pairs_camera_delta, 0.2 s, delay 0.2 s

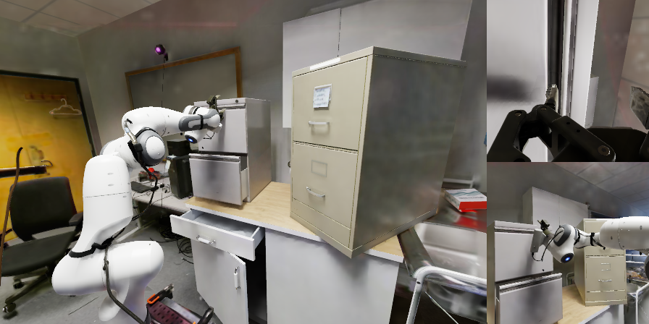R -132 -363 1176, 36 -71 61, -29 -70 -65, 81. Camera 588, -5 -97 -24

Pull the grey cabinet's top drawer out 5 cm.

position x=+3 y=-4 z=+8 rotation rx=+0.4 ry=-0.4 rz=+0.1 grip=+1
